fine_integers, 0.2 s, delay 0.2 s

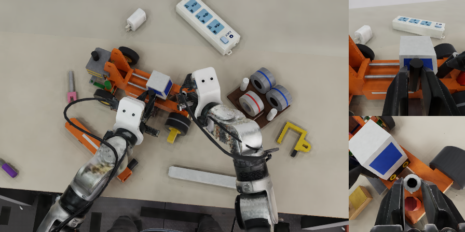R 391 24 73, 51 57 -64, 52 -80 -30, 17. L 377 95 92, 93 -26 -26, -27 -96 0, 13. Camera 60 -6 935, 32 5 -95, 15 -99 0
39142,2418,7306,-24181,-5358,-9414,1702,37741,9482,9201,23540,-3245,18010,1292

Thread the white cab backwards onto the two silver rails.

39192,2498,7492,-24098,-5338,-9499,97,37810,9937,9057,23616,-3040,18065,0
